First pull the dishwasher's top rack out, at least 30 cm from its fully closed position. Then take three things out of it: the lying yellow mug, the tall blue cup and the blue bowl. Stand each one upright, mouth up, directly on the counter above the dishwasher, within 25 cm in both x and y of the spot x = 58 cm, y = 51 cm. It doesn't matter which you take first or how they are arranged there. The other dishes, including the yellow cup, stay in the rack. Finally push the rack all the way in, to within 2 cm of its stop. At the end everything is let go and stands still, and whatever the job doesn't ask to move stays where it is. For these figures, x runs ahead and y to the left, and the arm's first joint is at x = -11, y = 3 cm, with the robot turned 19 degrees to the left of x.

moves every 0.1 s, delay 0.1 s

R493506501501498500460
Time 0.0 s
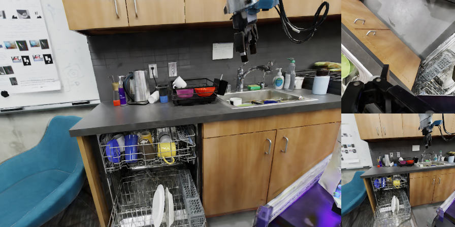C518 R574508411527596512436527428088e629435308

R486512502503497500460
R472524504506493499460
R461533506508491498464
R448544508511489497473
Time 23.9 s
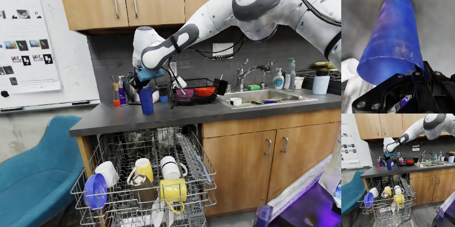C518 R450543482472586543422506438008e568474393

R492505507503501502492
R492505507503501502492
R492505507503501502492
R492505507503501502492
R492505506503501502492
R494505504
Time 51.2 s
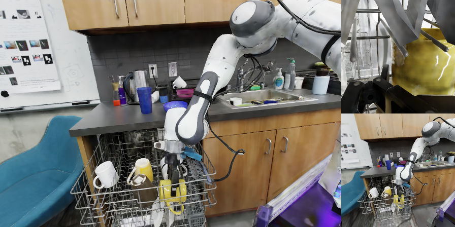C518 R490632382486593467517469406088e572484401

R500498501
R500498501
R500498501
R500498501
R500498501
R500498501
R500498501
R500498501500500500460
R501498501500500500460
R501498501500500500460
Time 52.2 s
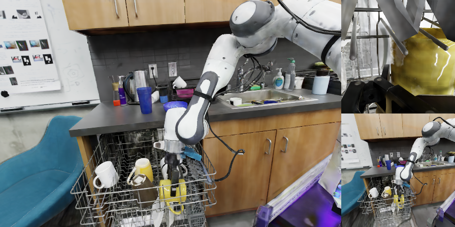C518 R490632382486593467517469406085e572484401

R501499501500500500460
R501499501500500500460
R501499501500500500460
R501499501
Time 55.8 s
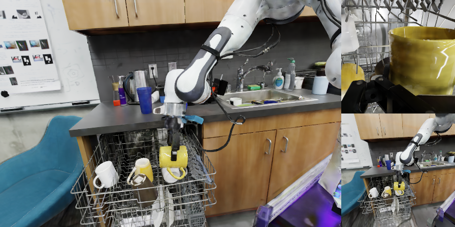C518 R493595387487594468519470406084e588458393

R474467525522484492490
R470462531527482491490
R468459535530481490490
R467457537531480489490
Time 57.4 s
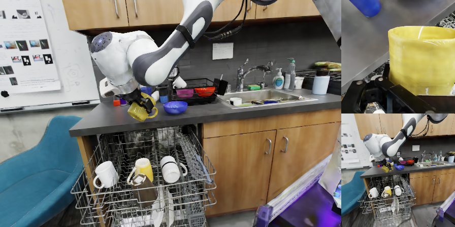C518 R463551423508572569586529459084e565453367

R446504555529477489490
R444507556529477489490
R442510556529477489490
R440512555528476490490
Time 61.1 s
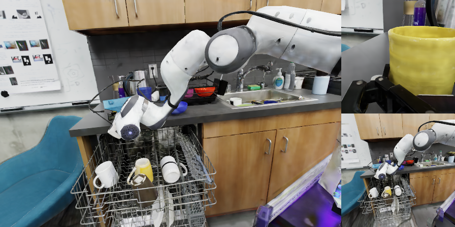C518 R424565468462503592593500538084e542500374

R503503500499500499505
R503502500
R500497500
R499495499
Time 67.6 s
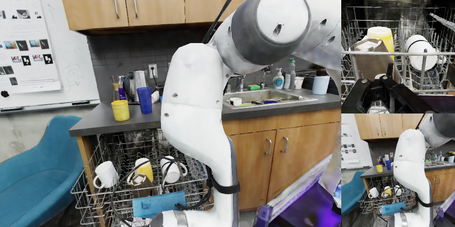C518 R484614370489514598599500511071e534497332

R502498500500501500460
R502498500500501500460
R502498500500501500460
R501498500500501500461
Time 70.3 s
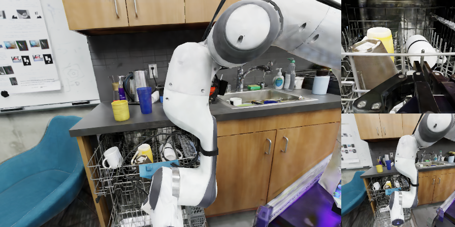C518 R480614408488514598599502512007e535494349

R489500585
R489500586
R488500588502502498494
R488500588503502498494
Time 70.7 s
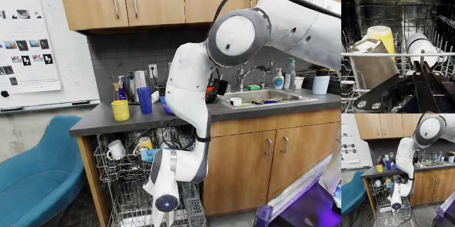C518 R478614429487516598599502512007e537495358

R488500587503502498494
R489500582503502498494
R489500577503502498494
R490500569503501498494e505531520
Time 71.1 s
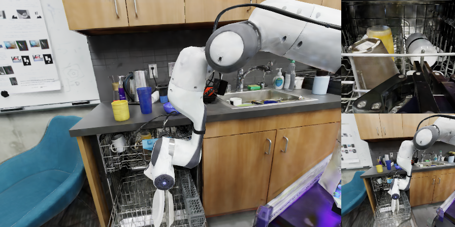C518 R476614450488517598599502512007e539499366

R491500562504501498494e504531517
R492500553504501498494
R493500546504501498494
R494501537503500498494
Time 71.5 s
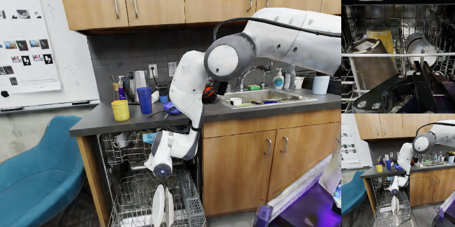C518 R474614464489517598599502511007e540503371

R494501531503500498494
R495501526503500498494
R495501523503500498494
R495501520503500498494
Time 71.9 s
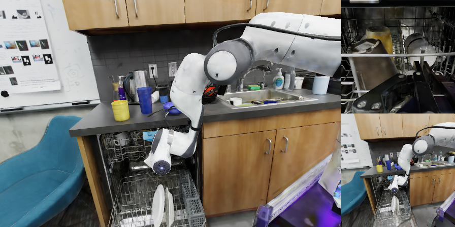C518 R474614469489516598599502511007e541506373

R496501518503500498494
R496501516502500498494
R496501515502500498494
R496501515502499498494
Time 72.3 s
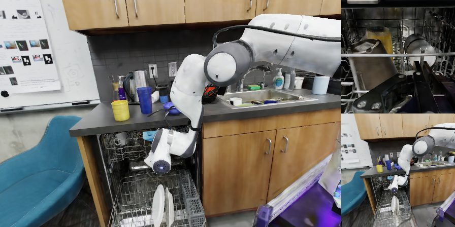C518 R474614470489516598599502510007e541507373

R496501515502499498494
R496501514502499498494
R496501511
R497501507
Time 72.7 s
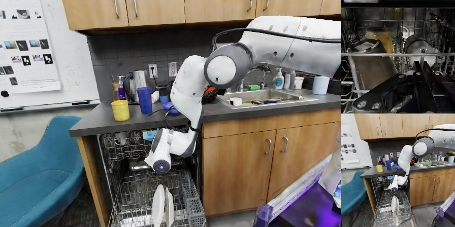C518 R474613472489514598599501511007e541508374

R497501502
R498501498
R498501496
R498501495
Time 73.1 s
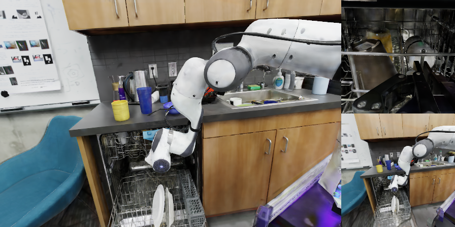C518 R473613475489513599599500511007e542510375

R498501495
R498501495
R498501495
R498501495
R498501495
R498501495
R498501495499500500540
R498501494499500500540
R499501494499500500540
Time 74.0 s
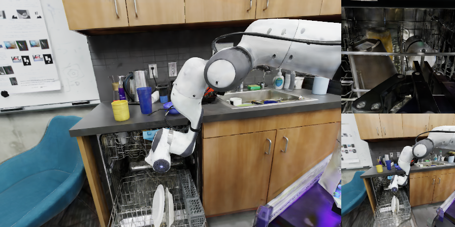C518 R473614474489514598599500511013e542510374

R501500497500501500540
R505498491500501500540
R508496483500501500540
R510493465500502500540
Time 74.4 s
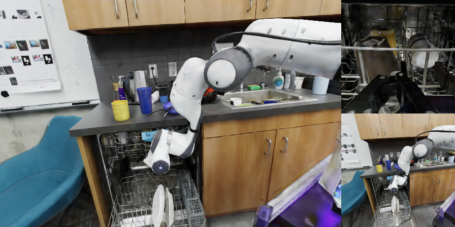C518 R472614472488515598599500512048e541509373

R512487450501502501536
R515478435500502501527
R518470425499503501519
R521463427497503501510
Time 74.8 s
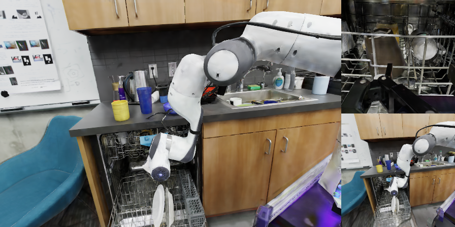C518 R471614458487516598599499513083e539504368

R523457432496503501500
R525457446495503500500
R526458457495504500500
R525465470496504500500
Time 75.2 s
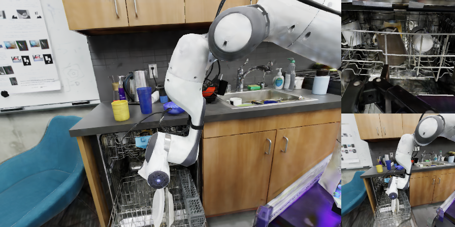C518 R472606438486521597599499514088e539490360

R522471478497504500500
R519480488499503500500
R517487494
R514492499501503500500
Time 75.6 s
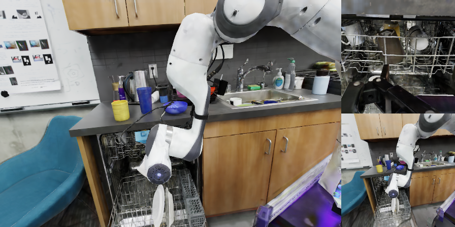C518 R474600431487525596599500513088e541480358

R512494500501503500500
R511494501501503500500
R510494501501503501500
R508493501501503501500
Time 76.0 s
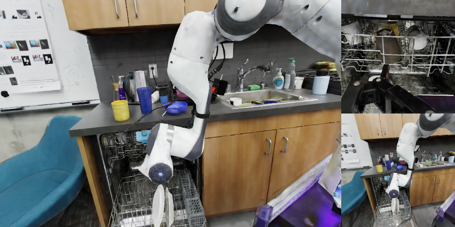C518 R476599430488525596599499513088e542479358

R506494501
R503496500
R502498500
hold
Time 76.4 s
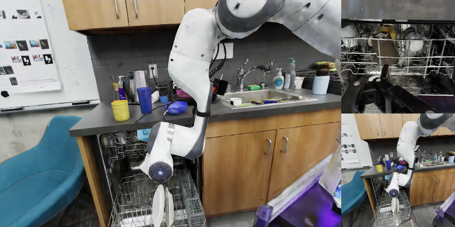C518 R478598431490525596599500511088e542478358

hold
hold
hold
hold
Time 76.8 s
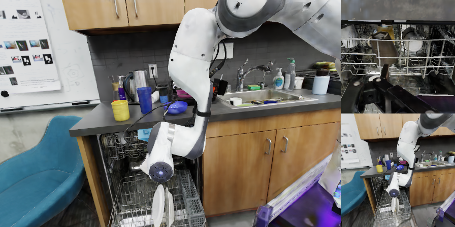C518 R478598431490524596599500511088e542478358

hold
hold
hold
hold
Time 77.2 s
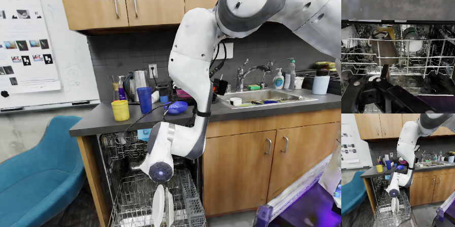C518 R478598431490524596599500511088e542478358

hold
hold
hold
hold
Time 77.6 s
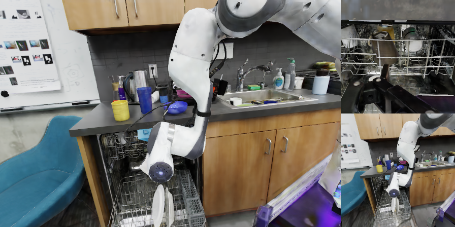C518 R478598431490524596599500511088e542478358

hold
hold
hold
hold
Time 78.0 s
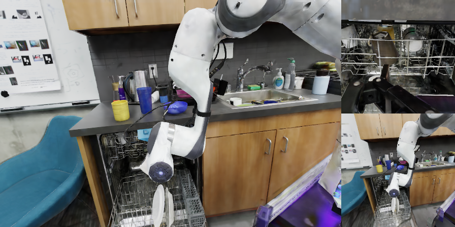C518 R478598431490524596599500511088e542478358

done
